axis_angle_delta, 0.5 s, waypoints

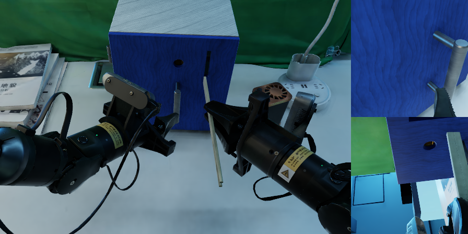R 331 -33 189, 77 64 -9, -11 -1 -99, 12. L 386 48 126, 74 -59 -32, -63 -78 -1, 34. Camera 7 41 516, 69 -3 -72, -1 -100 3

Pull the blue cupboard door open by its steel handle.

right position: 1.3 -0.6 0.1; rotation: -0.54 0.77 0.33 0.2; gripper: 0.0
left gripper: 3.3
